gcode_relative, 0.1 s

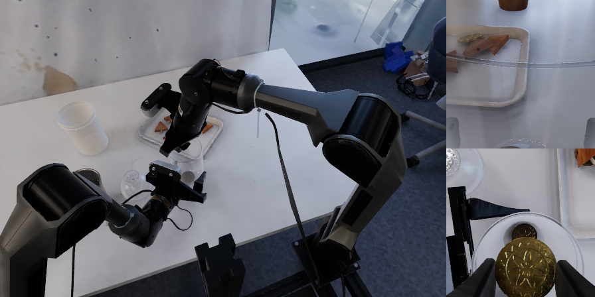R 301 -44 188, 24 20 -95, 65 -76 1, 38. L 300 -44 53, 71 -61 -34, -65 -76 0, 82. Camera -119 -6 718, 56 -19 -81, -31 -95 0

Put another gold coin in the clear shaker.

T1 G91 G1 X-0.3 Y0.4 Z-11.2 A0.0 B0.0 C0.0 S26.3
T2 G91 G1 X0.0 Y0.0 Z0.0 A0.0 B0.0 C0.0 S72.1
